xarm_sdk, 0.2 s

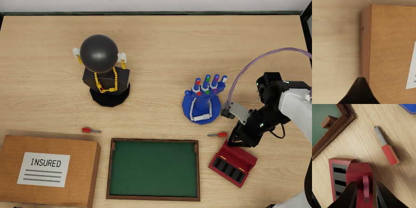R 244 -237 60, -18 43 -88, 73 -54 -41, 22. L 183 456 109, 11 -24 -97, -8 -97 23, 0. Camera 6 -1 871, 40 -1 -92, -1 -100 1
right.set_servo_cartesian([243.6, -236.6, 60.5, -155.0, -12.8, 47.6])
right.set_gripper_position(203)
left.set_servo_cartesian([183.4, 456.2, 109.3, 166.7, -7.3, -3.0])
left.set_gripper_position(0)

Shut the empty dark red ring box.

right.set_servo_cartesian([243.8, -236.6, 60.4, -155.0, -12.8, 47.5])
right.set_gripper_position(211)
left.set_servo_cartesian([183.4, 456.2, 109.3, 166.7, -7.2, -3.1])
